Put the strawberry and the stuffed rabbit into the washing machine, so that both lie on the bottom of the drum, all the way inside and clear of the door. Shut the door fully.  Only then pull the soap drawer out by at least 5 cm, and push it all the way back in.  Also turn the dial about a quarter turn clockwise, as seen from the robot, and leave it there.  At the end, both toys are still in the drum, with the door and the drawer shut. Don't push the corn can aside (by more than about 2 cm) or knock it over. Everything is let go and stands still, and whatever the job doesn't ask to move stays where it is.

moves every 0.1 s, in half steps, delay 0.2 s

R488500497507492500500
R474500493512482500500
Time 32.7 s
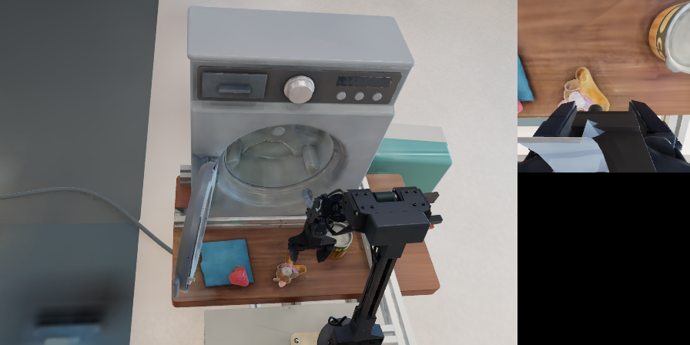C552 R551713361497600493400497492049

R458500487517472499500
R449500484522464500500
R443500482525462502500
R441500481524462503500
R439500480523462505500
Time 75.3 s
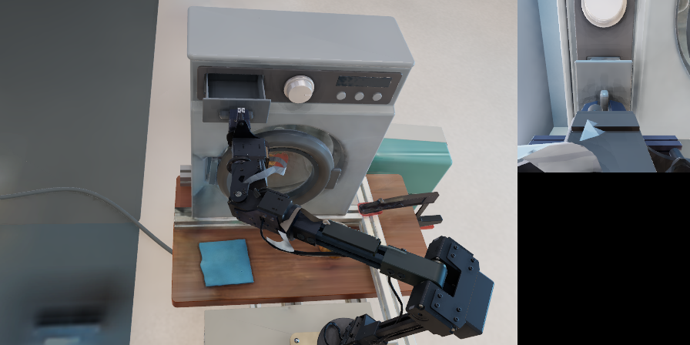C552 R506626376490500600500400500007

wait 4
R500502512
R499500523
R495502537
R495500549
R498502539
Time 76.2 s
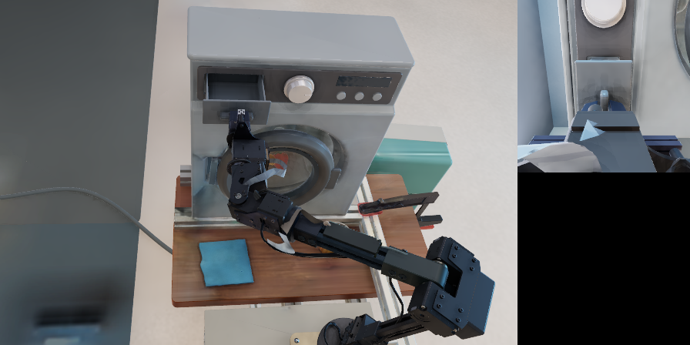C552 R505626377490500600499400500007

R499500535
R495502537
R497502541
R499502528
R499502523
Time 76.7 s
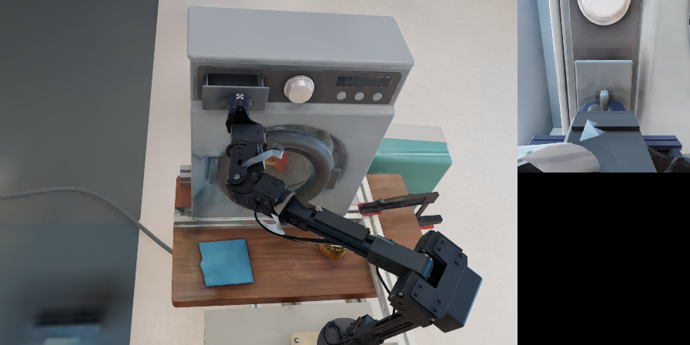C552 R505626385490500600500400500007

R499502523
R498502525
R498502525
R501502524
R500502522
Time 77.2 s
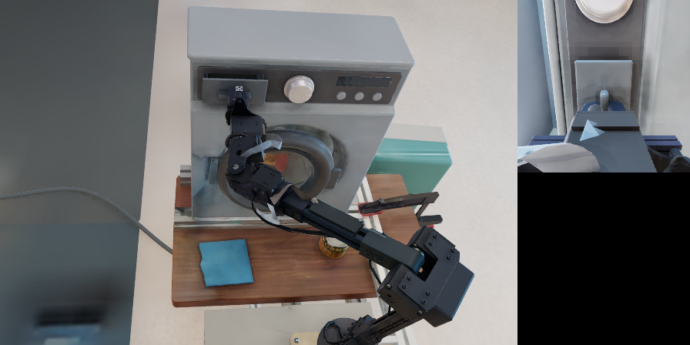C552 R504626388490500600499400500007

R500502519
R499500516
R500500512
R501502510
R501502510
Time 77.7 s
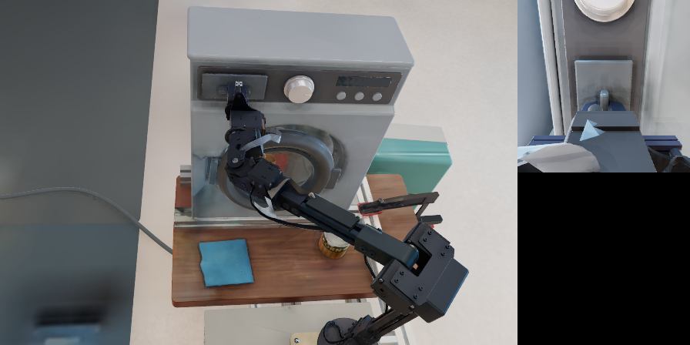C552 R504626391490500600499400500007

R499502509
R499502509
R501500506
R500500504
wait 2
R501502503500500500518
R501500503500500500518
R501502503501500498514
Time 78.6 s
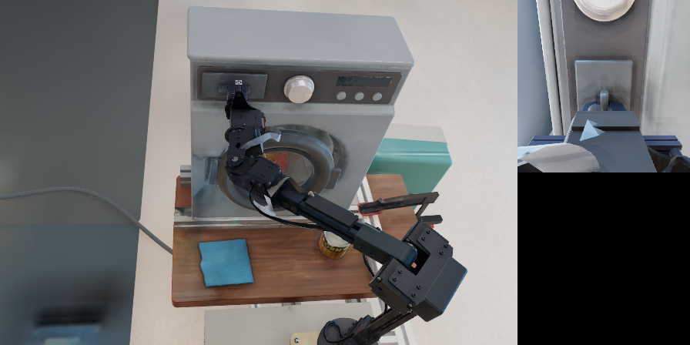C552 R504626391490500599501400500010

R504498500
R504500500
R506502502
R504500500
R506498487
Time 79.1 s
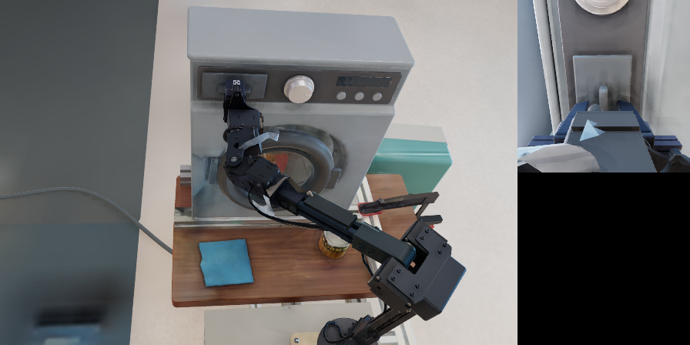C552 R503626391489499599501400500024

R503500473
R508498455499498502505
R510500444497494501505
R505498451499494502500
R508498462500494500520
R508502465500492500520
R509504468499492502512
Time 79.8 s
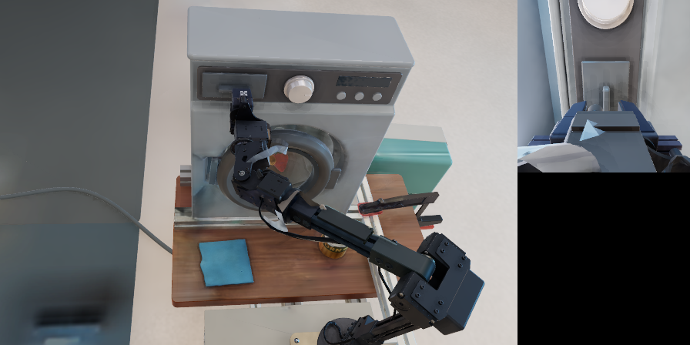C552 R507625383488499599500400499041

R506502473499492502500
R505502477499494502500
R504502479499494502500
R501504479497492501500
R501502479497492501500
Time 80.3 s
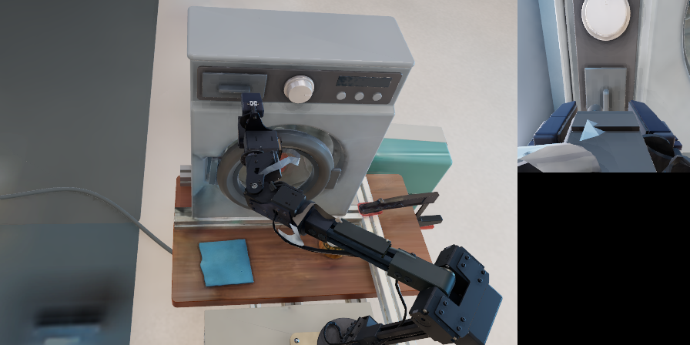C552 R510625379486499599501400499048

R501504479500492500500
R498506484500494500500
R495506490
R494502491
R495502490
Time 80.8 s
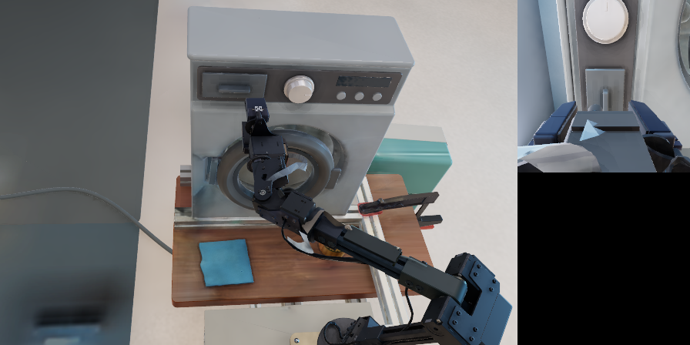C552 R511625378484499599500400499048

R494502491
R494504491
R495502492
R498502496
hold
hold
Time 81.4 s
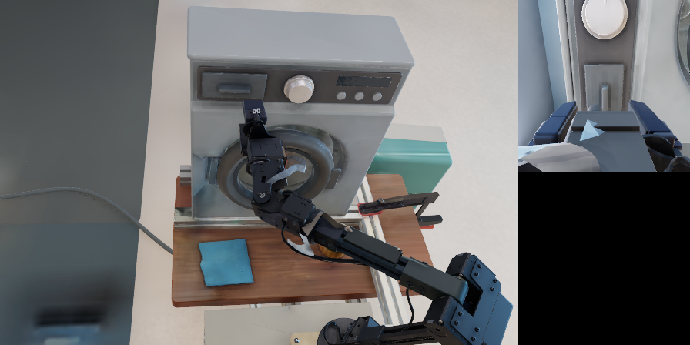C552 R510626377482499598500400499048

hold
hold
hold
hold
hold
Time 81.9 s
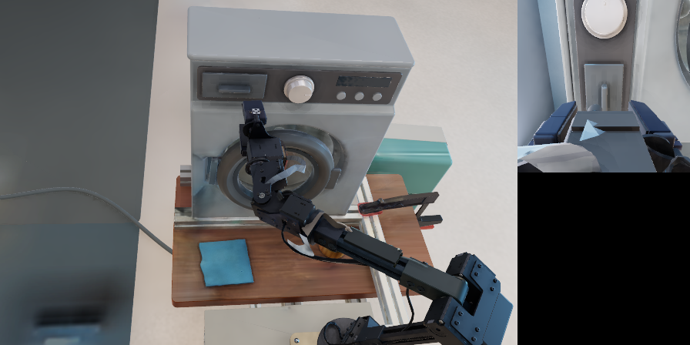C552 R510626377482499598500400499048

hold
hold
hold
hold
hold
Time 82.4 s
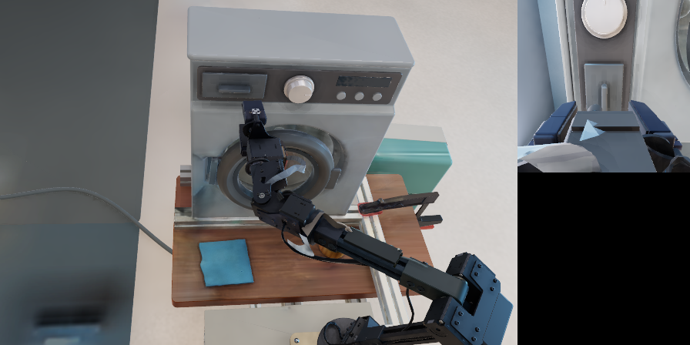C552 R510626377482499598500400499048

hold
hold
hold
hold
hold
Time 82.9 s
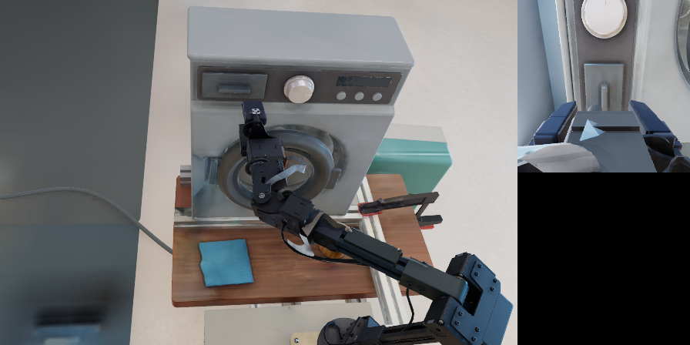C552 R510626377482499598500400499048

done
